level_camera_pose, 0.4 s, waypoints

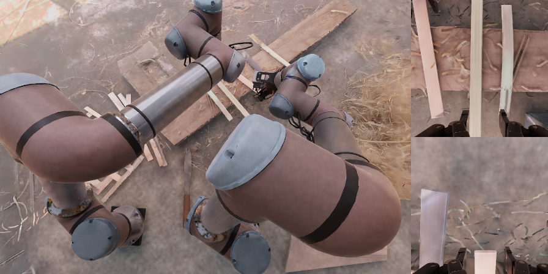R 213 786 402, -25 94 23, -69 0 -72, 52. L -4 706 476, 1 100 0, -79 1 -61, 43. Camera 837, -4 97 25, 100 4 0
R553697350475594523431500428052 L499677369501600500421501439043

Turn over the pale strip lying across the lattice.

R553695350474594523431499428000 L499673369513599510422516440062
